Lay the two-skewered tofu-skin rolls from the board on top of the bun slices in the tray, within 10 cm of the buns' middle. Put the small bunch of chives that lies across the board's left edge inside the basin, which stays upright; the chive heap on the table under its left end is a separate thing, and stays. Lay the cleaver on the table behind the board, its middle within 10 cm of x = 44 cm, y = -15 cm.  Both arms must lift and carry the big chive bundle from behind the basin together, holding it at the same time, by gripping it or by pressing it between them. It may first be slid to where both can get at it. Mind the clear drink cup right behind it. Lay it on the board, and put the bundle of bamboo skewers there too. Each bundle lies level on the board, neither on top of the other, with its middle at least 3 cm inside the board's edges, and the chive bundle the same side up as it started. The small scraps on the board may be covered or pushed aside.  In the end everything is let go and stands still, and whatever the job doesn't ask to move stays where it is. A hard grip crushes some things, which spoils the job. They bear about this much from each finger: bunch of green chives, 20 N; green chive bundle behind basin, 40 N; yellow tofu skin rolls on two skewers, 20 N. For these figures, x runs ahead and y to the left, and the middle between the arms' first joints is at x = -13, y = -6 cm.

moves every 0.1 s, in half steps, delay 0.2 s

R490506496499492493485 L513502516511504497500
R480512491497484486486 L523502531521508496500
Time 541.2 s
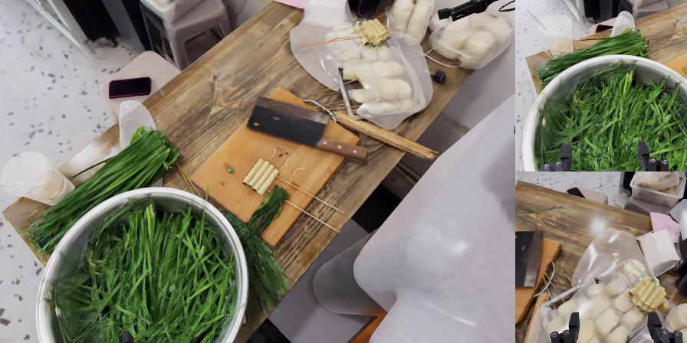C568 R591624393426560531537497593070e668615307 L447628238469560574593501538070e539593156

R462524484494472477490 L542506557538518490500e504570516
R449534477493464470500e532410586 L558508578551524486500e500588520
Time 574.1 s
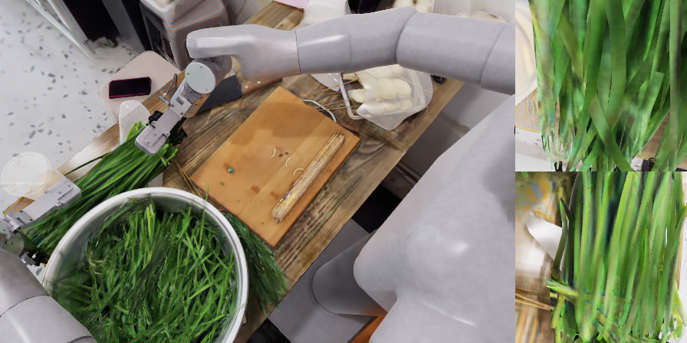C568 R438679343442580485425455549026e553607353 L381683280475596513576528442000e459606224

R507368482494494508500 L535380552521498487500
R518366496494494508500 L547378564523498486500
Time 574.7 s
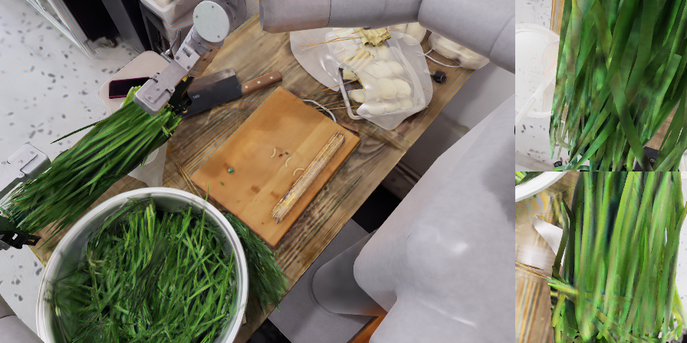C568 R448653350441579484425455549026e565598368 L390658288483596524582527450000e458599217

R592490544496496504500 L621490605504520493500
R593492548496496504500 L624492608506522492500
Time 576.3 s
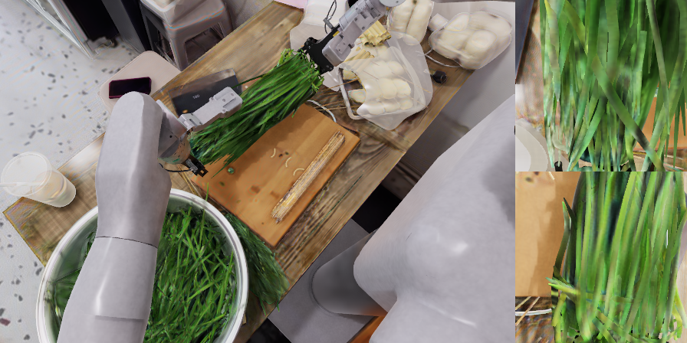C568 R525670385441579487428454552026e638595373 L465674327501596526569519430000e459605231

R486532469494496506500 L531532514501506496500
R483520469494494506500 L530520513503506494500
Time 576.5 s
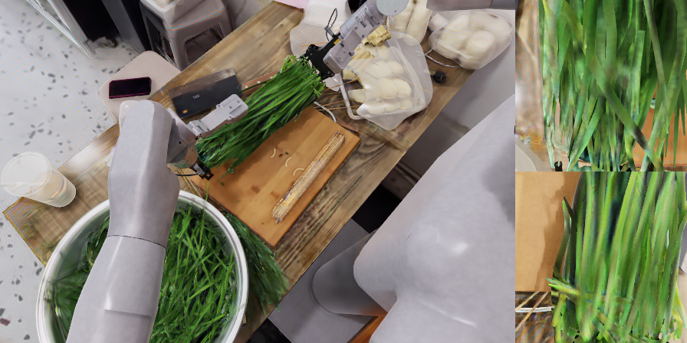C568 R527676385441580487427455552026e638597373 L466680327501597526569518430000e459607232

R480504469494494506500 L527506513504506496500
R479494470494494506500 L527496513504506496500
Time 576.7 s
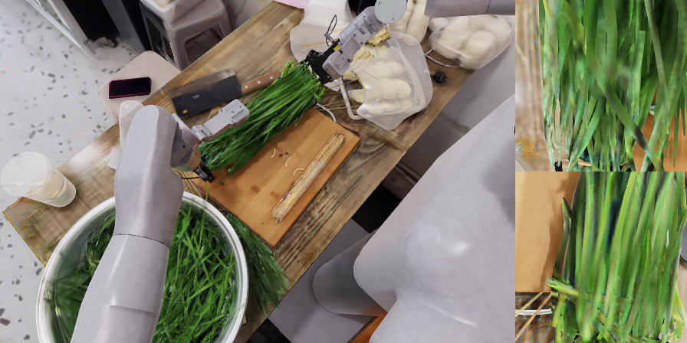C568 R528679385441580487427455552026e637599373 L467684327501597526569518430000e460608232

R479490470496494507500 L525490514504506496500
R479490470496494507500 L525490514504506496500
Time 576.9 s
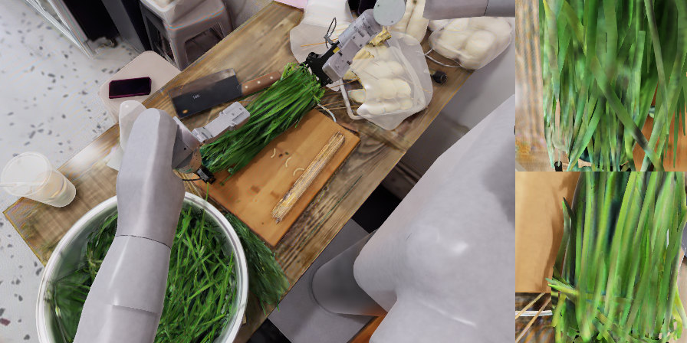C568 R528681385441580486427456552026e637599373 L467685327501597526569518430000e460609232

R479490470496494507500 L525490514504506496500
R479488470496494507500 L525490514504506496500
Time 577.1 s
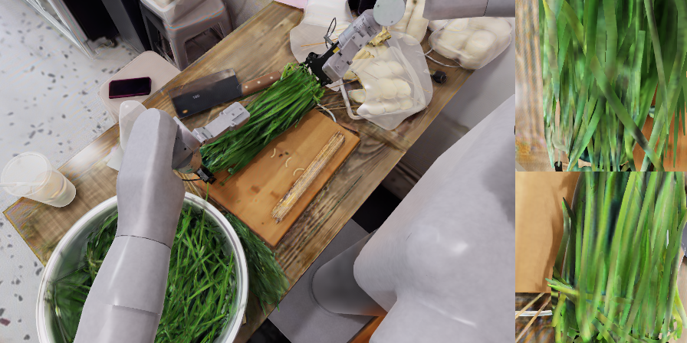C568 R528681385441580487427455552026e637599373 L467685327501597526569518430000e460609232

R479488470494494506500 L525490514504506496500
R480488469494494506500 L525488514504506496500
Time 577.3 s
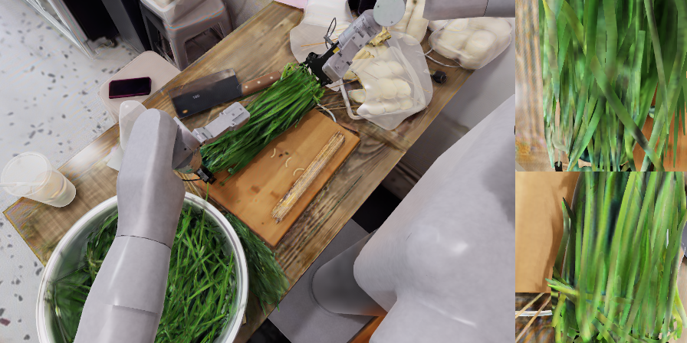C568 R528681385441580487427455552026e637599372 L467685327501597526569518430000e460609232

R479488470496494507500 L524488516504506496500
R479488470496494507500 L524488516504506496500
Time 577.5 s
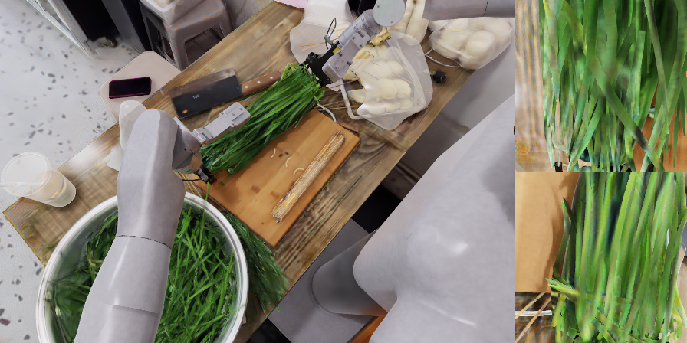C568 R528681385441580487427455552026e637599372 L467685327501597526569518430000e460609232

R486490480496494507500 L520490511504506496500
R493492487494494506500 L513492507504506496500
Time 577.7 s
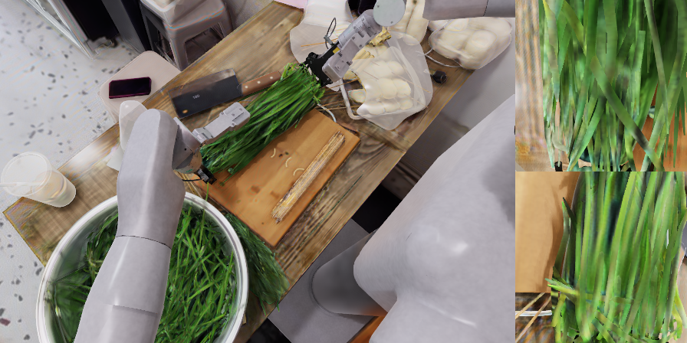C568 R528681385441580487427455552026e637599372 L467685327501597526569518430000e460609232

R501496499494496506500 L504496501503506497500
R510500510496498504500 L496498496
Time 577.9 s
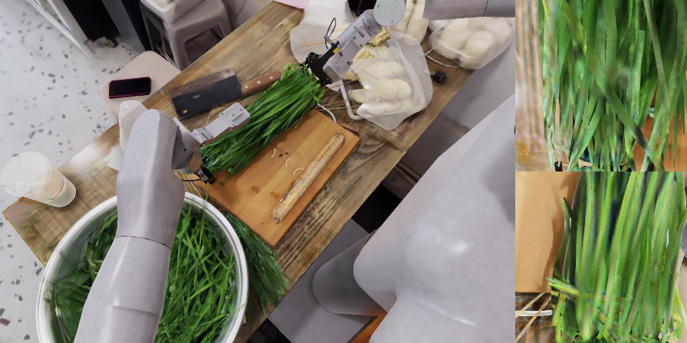C568 R528681385441579486427455552026e637599372 L467685327502597526569518430000e460609232

R511484514 L494482494
R511468514 L492466494
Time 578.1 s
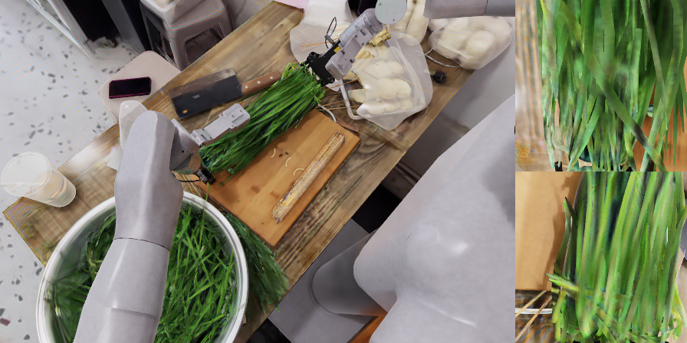C568 R528681385440578483427455551026e637599372 L467685327503596527568518429000e460609231

R514436520501500501540 L483434508501500499540
R517414523501500501540 L473412518501500499540
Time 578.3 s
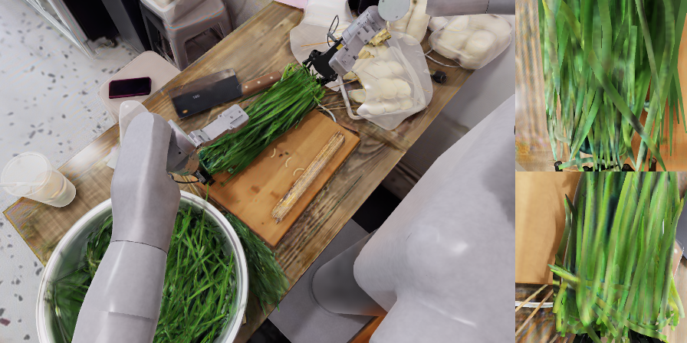C568 R530679387440578483427455552026e638598372 L467684326503596527567518428000e460608231

R517402528501500501532 L465402530503500503540
R518402527501500501513 L465404532503500503540
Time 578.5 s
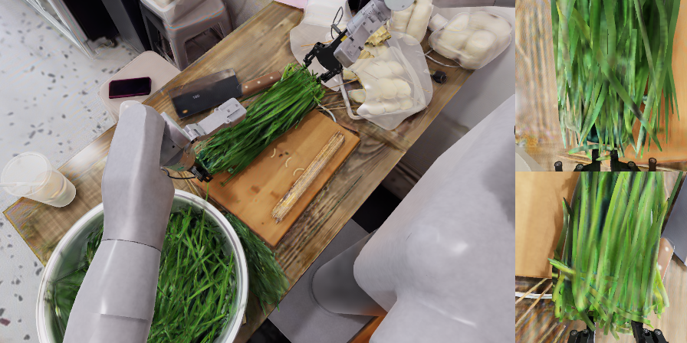C568 R532670389440578482427455551056e641594372 L465675327505596526567516428030e458604231

R511424523 L474428528501500501528
R507448516 L479448521501498501515e493454516
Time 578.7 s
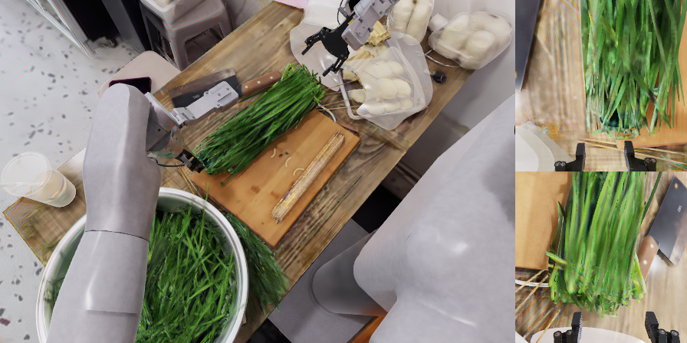C568 R534663390440578482427456552067e642591371 L462668329504596527567517428049e458600233

R503474506 L490476510e496466507
R500488503 L489490503
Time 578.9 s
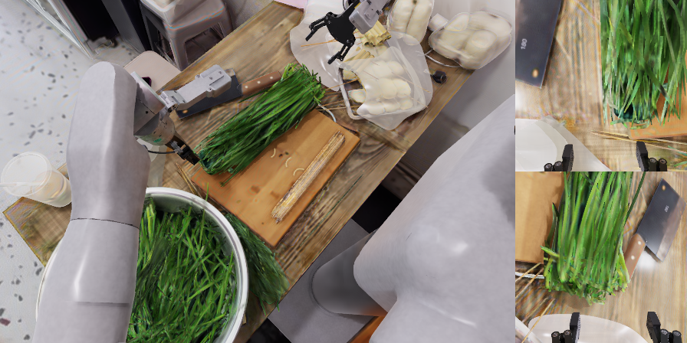C568 R535657392440578483427455551069e644589371 L460661332504596527567517428068e457597235

hold
hold
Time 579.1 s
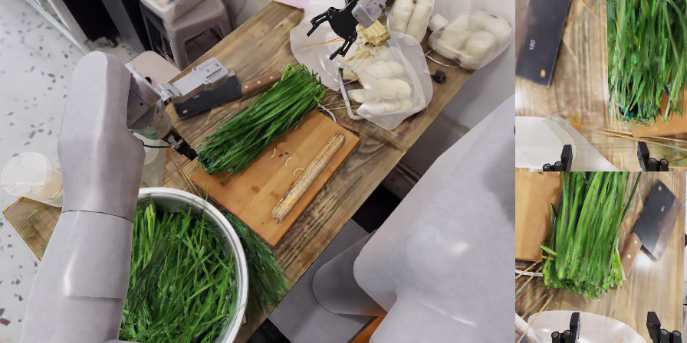C568 R535655393440578483427455551069e644588371 L459659333504596527567518428070e457594235

hold
hold
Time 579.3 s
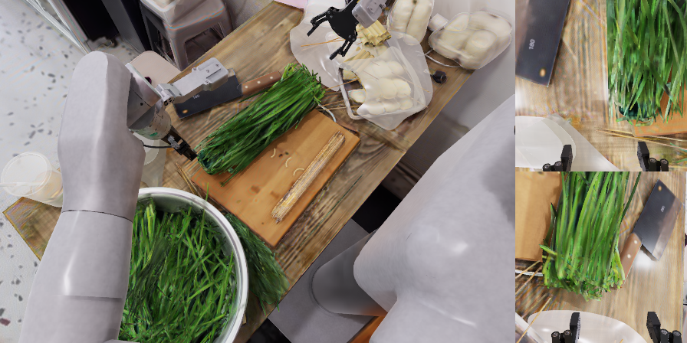C568 R535655393440578483427455551069e645588371 L459659332503596527567518428070e457593236

hold
hold
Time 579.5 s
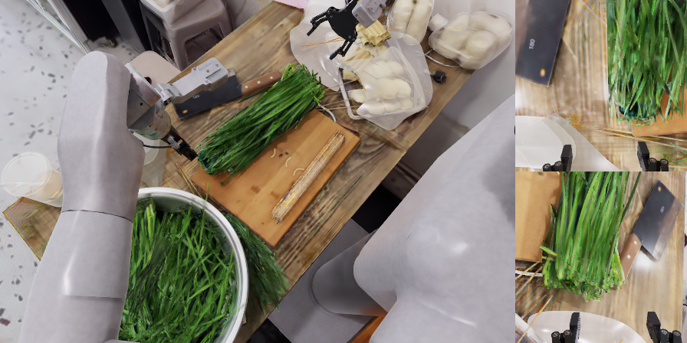C568 R535654393439578483427455551069e645588371 L459659332503596527567518428070e457593236

hold
hold
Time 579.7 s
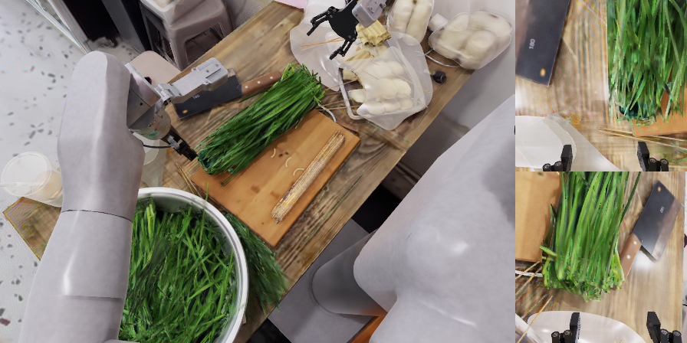C568 R535654393439578483427454551069e645588371 L459659332503596527567518428070e457593236

hold
hold
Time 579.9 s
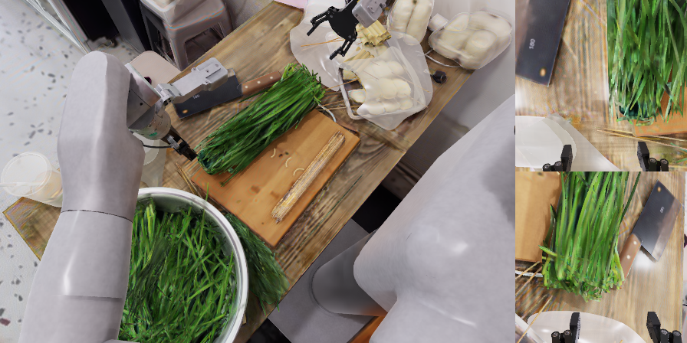C568 R535654393439578483427454551069e645588371 L459659332503596527567518428070e457593236

hold
hold
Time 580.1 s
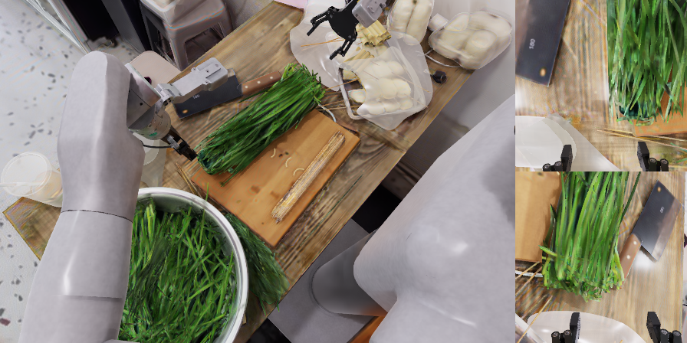C568 R535654393439578483427454551069e645588371 L459659332503596527567518428070e457593236

hold
hold
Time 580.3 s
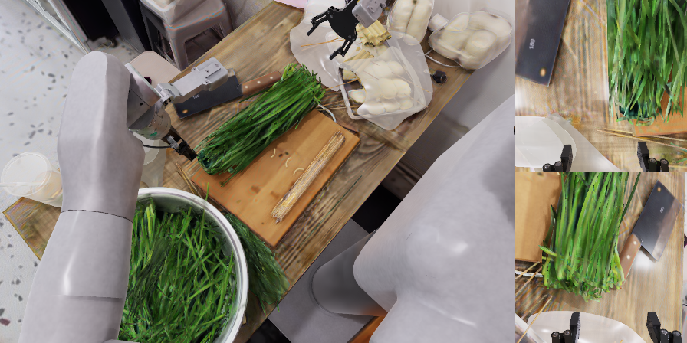C568 R535654393439578483427454551069e645588371 L459659332503596527567518428070e457593236

done
